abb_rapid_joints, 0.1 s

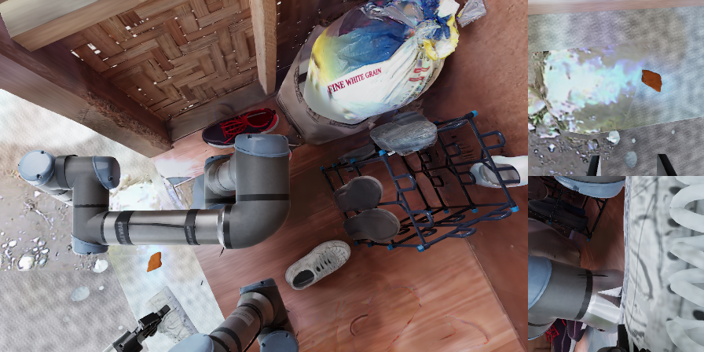R joints 86 -111 -101 -124 70 240, -280 35 168, 88 27 -39, -24 -45 -86, 5. L joints 66 -72 -115 -80 105 160, -311 420 274, -15 -22 -96, -5 -97 23, 43. Camera 143 207 1368, 3 7 -100, 90 -43 0
T_ROB_R: MoveAbsJ [85.8,-111.0,-100.6,-123.9,70.2,240.4], vmax, fine, tool0;
T_ROB_R: g_MoveTo 5.2;
T_ROB_L: MoveAbsJ [65.9,-72.1,-115.0,-80.2,105.0,159.9], vmax, fine, tool0;
T_ROB_L: g_MoveTo 43.1;

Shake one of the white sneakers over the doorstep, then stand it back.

T_ROB_R: MoveAbsJ [83.6,-84.9,-110.6,-111.8,70.5,228.9], vmax, fine, tool0;
T_ROB_R: g_MoveTo 0.0;
T_ROB_L: g_MoveTo 43.6;
